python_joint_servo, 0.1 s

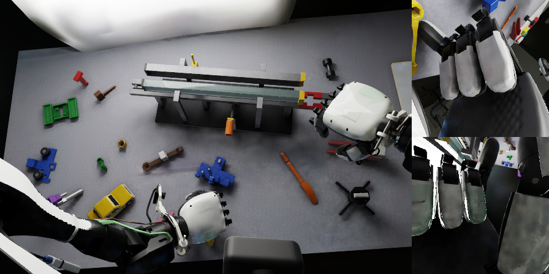R joints -26 -29 41 -64 17 0, 344 -138 167, -45 53 -72, -72 -69 -5, 29, tips 48 100 69, 50 47 74, 23 76 8, 36 74 -7, 49 74 -22. L joints 73 -60 31 -9 -47 122, 192 127 8, -19 -9 -98, 44 -90 -1, 6, tips 27 -94 60, 26 -61 63, 13 -81 3, 28 -79 -10, 44 -78 -23. Camera 142 22 852, 28 12 -95, 7 -99 -11
right.servo_j([-0.461, -0.502, 0.723, -1.112, 0.295, -0.004])
right.gripper.move(0.029)
right.move_thumb(0.048, 0.100, 0.069)
right.move_index(0.050, 0.047, 0.074)
right.move_middle(0.023, 0.076, 0.008)
right.move_ring(0.036, 0.074, -0.007)
right.move_little(0.049, 0.074, -0.022)
left.servo_j([1.272, -1.050, 0.539, -0.149, -0.816, 2.136])
left.gripper.move(0.006)
left.move_thumb(0.027, -0.094, 0.060)
left.move_index(0.026, -0.061, 0.063)
left.move_middle(0.013, -0.081, 0.003)
left.move_ring(0.028, -0.079, -0.010)
left.move_little(0.044, -0.078, -0.023)

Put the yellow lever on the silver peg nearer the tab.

right.gripper.move(0.035)
right.move_thumb(0.048, 0.099, 0.069)
right.move_index(0.050, 0.048, 0.074)
left.servo_j([1.249, -0.959, 0.463, -0.143, -0.794, 2.117])
left.gripper.move(0.000)
left.move_thumb(0.027, -0.095, 0.061)
